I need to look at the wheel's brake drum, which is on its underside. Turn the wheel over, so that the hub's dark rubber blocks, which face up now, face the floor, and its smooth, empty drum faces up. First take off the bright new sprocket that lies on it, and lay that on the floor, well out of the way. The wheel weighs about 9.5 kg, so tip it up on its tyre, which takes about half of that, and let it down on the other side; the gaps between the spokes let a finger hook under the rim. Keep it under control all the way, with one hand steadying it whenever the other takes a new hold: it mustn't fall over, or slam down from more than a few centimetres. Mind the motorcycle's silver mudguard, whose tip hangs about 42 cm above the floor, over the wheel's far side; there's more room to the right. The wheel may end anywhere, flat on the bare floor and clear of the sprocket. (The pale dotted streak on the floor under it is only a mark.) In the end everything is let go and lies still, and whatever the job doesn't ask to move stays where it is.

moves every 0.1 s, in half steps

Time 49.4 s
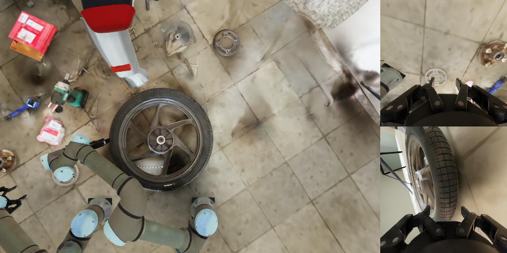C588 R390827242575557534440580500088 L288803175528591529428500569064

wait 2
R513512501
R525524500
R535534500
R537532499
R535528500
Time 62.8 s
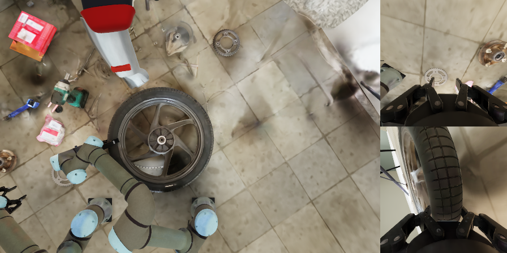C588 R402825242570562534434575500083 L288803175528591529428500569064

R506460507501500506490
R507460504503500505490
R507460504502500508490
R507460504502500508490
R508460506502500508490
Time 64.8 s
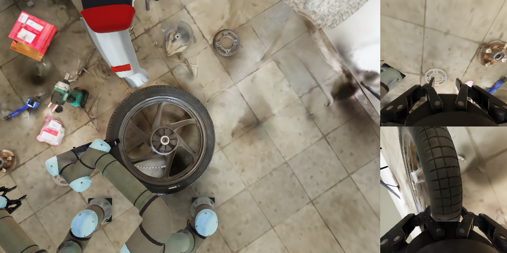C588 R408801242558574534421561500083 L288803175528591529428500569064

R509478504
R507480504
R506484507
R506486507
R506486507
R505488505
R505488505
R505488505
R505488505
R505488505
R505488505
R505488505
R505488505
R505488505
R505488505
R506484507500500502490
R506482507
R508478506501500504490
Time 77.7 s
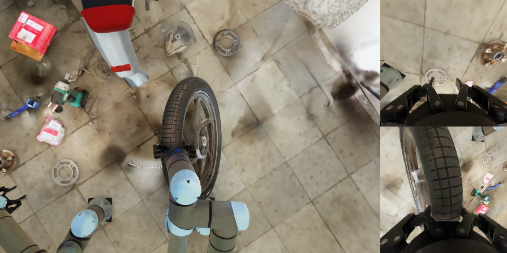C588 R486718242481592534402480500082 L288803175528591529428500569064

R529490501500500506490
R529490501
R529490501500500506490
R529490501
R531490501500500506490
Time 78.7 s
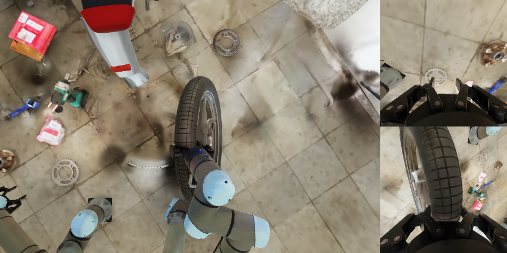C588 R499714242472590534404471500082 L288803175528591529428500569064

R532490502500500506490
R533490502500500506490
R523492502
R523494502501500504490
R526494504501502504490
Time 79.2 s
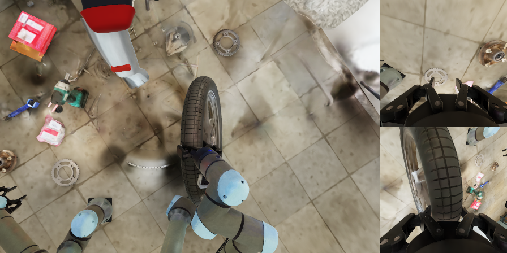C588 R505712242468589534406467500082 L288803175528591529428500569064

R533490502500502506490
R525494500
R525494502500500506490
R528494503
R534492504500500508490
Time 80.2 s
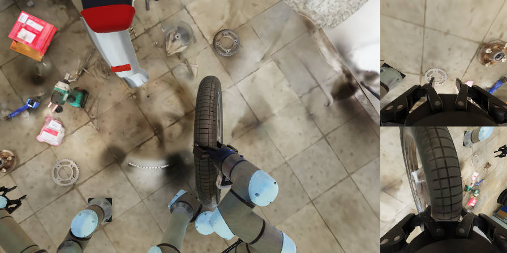C588 R516709242461586534409458500082 L288803175528591529428500569064

R527496501500500506490
R530496503500500506490
R535494501500500508490
R525496502
R523496502501500506490
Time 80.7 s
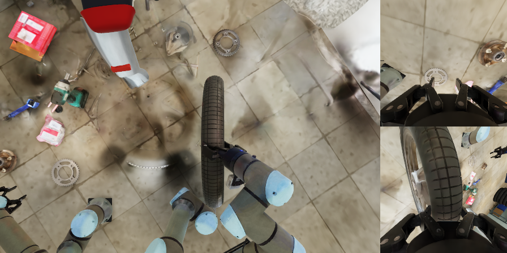C588 R522708242457584534411454500082 L288803175528591529428500569064

R526496504500500506490
R534496504500500506490
R525498502
R525498500501502506490
R527496501500500506490
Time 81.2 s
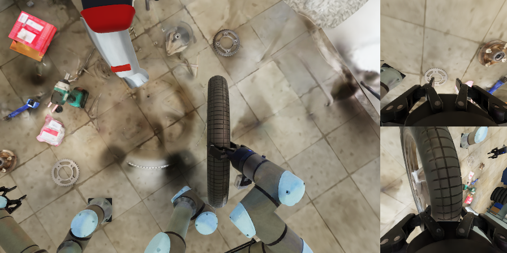C588 R528707242454582534413451500082 L288803175528591529428500569064

R536496503500500508490
R524498504
R525498502501502506490
R527498501500500506490
R535498501500500508490
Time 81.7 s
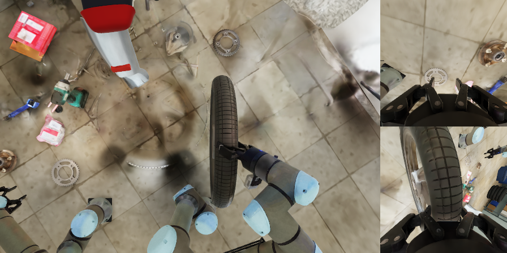C588 R535706242450580534415447500082 L288803175528591529428500569064

R523498502
R521498501499500504490
R523498502499500504490
R527498501500502506490
R525498502
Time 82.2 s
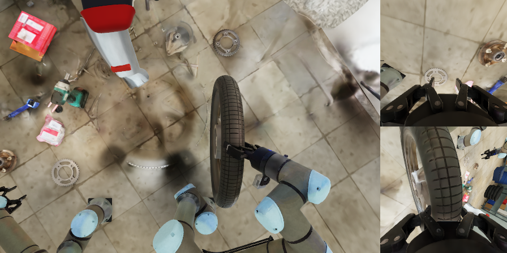C588 R540706242447578534418443500082 L288803175528591529428500569064

R517498502501500504490
R515500502
R515500502501500504490
R517500502
R517500502499500504490
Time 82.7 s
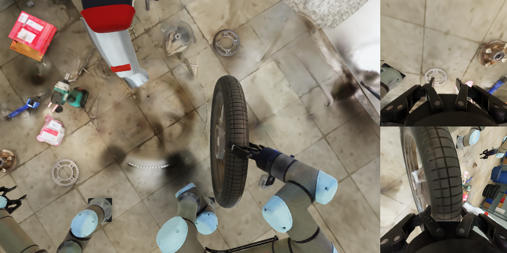C588 R544706242445576534419442500082 L288803175528591529428500569064

R515500501
R513500501
R511500501500500502490
R509498502
R509498502
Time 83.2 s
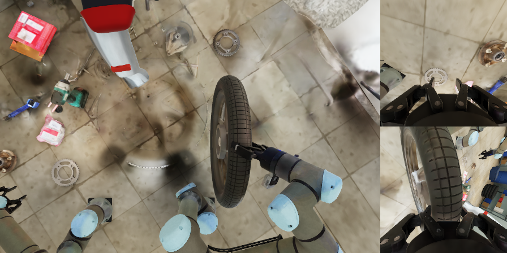C588 R546706242444575534420440500082 L288803175528591529428500569064

R509500502500500502490
R509500502
R509500502
R507500502
R506500500500500502490
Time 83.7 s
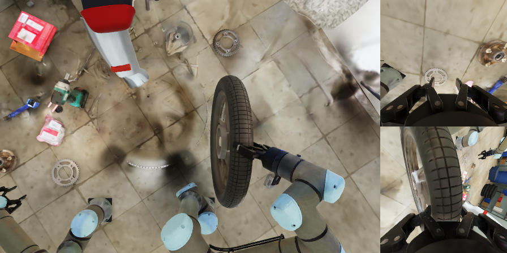C588 R547706242443575534420440500082 L288803175528591529428500569064

R506500500
R506500500
R507500502
R507500502500500502490
R507500502
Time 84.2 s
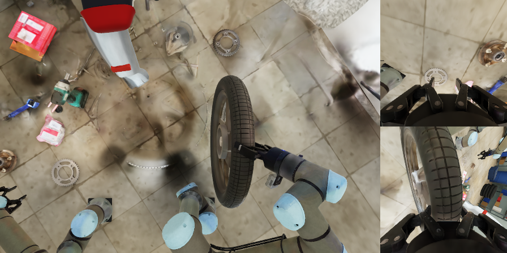C588 R549706242442574534421439500082 L288803175528591529428500569064

R507500502
R507500502500500502490
R507500502
R506500500
hold
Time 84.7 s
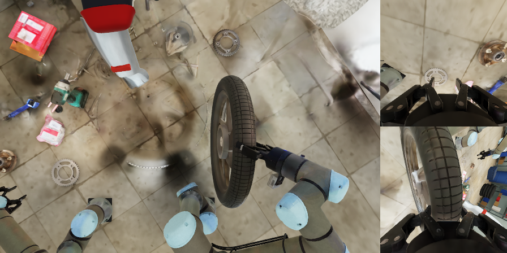C588 R550706242442574534421438500082 L288803175528591529428500569064

hold
hold
hold
R500500502500500502514
R500500502500500502506
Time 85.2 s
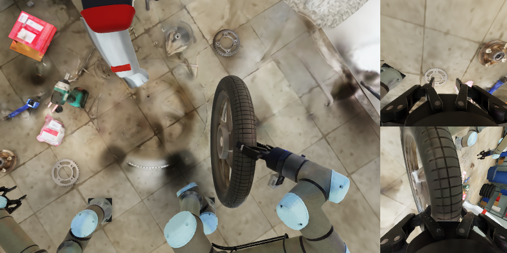C588 R550706242441574534422438500083 L288803175528591529428500569064

R500500502500500502506
hold
hold
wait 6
R498500500499500496500
R498502499499500494500
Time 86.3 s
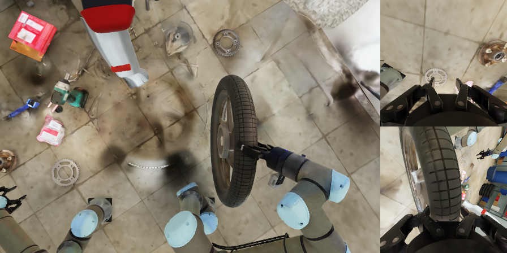C588 R550706243442574534421438500088 L288803175528591529428500569064

R496504499499500488500
R495506497501500485500
R496504499500500484500
R498504499500500484500
R498500500500500484500
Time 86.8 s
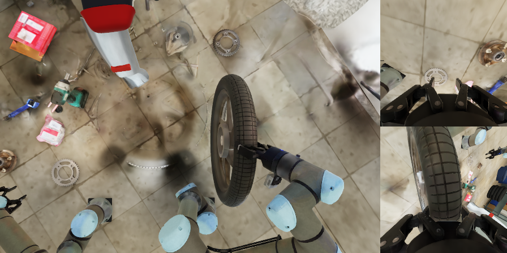C588 R550707243451580534415448500088 L288803175528591529428500569064

R500498500500500484500
R502496500500500484500
R501496498499500486500
R501496498501500485500
R500494500501500485500
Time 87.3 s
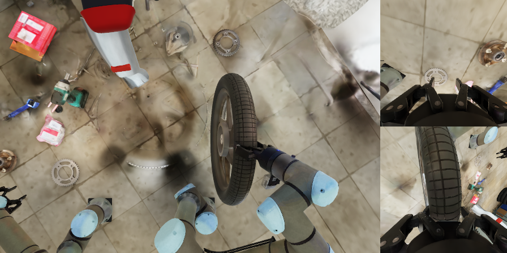C588 R550706243461585534409458500088 L288803175528591529428500569064

R500494500501500481500
R500496500500500482500
R500498498499500478500
R500498498501500477500
R498498499501500471500
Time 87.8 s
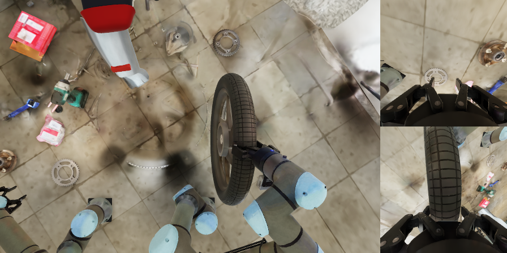C588 R550705243476591534403474500088 L288803175528591529428500569064

R498500500500500467500
R498500500499500461500
R498502500500500459500
R500500498500500459500
R500502498500500459500
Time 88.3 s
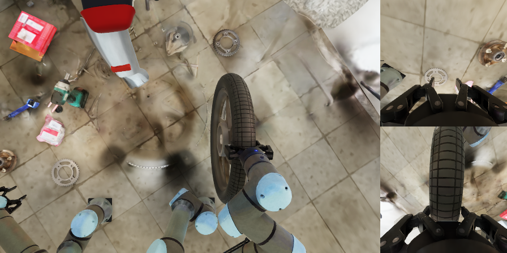C588 R550705243505594534400505500088 L288803175528591529428500569064

R501502498501500461500
R500504500501500461500
R500504500501500465500
R500506500501500469500
R502508500501500473500
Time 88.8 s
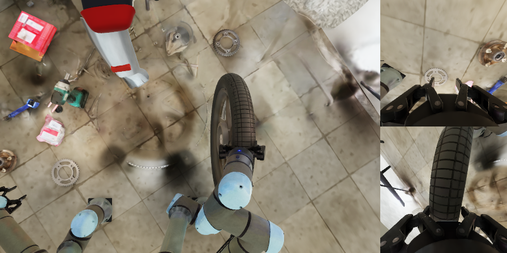C588 R551706243531589534406533500088 L288803175528591529428500569064

R502508500500500475500
R500506500501500477500
R500506500499500480500
R500504500500500482500
R502504500500500484500
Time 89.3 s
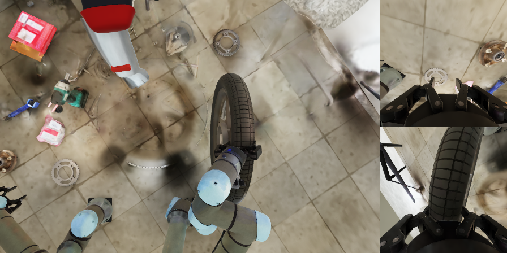C588 R551707243546582534413549499088 L288803175528591529428500569064

R501504498500500484500
R501506498500500484500
R500504498501500487500
R500504500501500489500
R500500500
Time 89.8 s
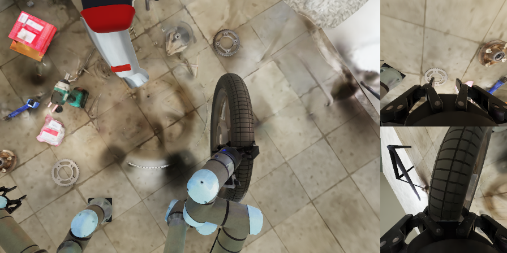C588 R551708243554577535418558500088 L288803175528591529428500569064

hold
R500496500
hold
R500496500500500500495
R500496500500500500495
